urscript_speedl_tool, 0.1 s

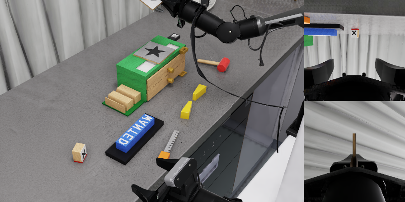R 33 479 1079, -83 -25 50, 1 -90 -44, 6. L -5 701 582, -78 14 61, -61 3 -79, 89. Camera 806, 0 63 78, 100 0 0

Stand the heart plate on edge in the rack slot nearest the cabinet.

speedl(in_tool([0.079, 0.088, 0.058, -0.11, -0.04, -0.31]), a=5) # right
rq_move(255) # right
speedl(in_tool([0.000, 0.000, 0.000, 0.00, 0.00, 0.00]), a=5) # left
rq_move(0) # left
